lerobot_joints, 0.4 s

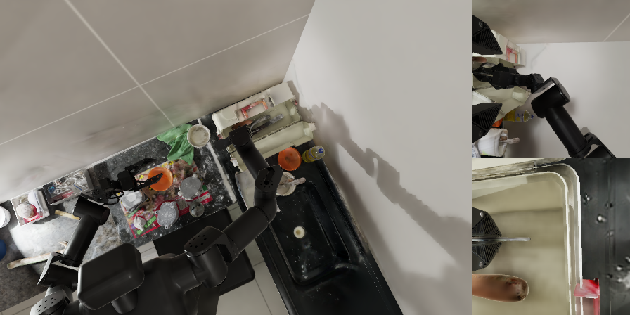R joints -33 -59 59 -67 24 9 49, 412 -536 9, 13 -19 -97, 99 3 13, 5. L joints -24 27 -51 -88 32 -10 -46, 381 -124 275, 3 -100 0, -100 -3 0, 59. Camera 134 -370 1490, 13 -5 -99, -39 -92 0
{"right_j1.pos": -33.3, "right_j2.pos": -59.2, "right_j3.pos": 59.5, "right_j4.pos": -66.7, "right_j5.pos": 23.5, "right_j6.pos": 9.0, "right_j7.pos": 49.4, "right_grip.pos": 5, "left_j1.pos": -24.3, "left_j2.pos": 27.3, "left_j3.pos": -50.8, "left_j4.pos": -87.9, "left_j5.pos": 32.4, "left_j6.pos": -9.7, "left_j7.pos": -45.6, "left_grip.pos": 57}

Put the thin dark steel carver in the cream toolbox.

{"right_j1.pos": -33.5, "right_j2.pos": -59.0, "right_j3.pos": 59.7, "right_j4.pos": -66.4, "right_j5.pos": 23.8, "right_j6.pos": 9.0, "right_j7.pos": 49.3, "right_grip.pos": 0, "left_j1.pos": -24.3, "left_j2.pos": 27.3, "left_j3.pos": -50.8, "left_j4.pos": -87.9, "left_j5.pos": 32.4, "left_j6.pos": -9.7, "left_j7.pos": -45.6, "left_grip.pos": 58}
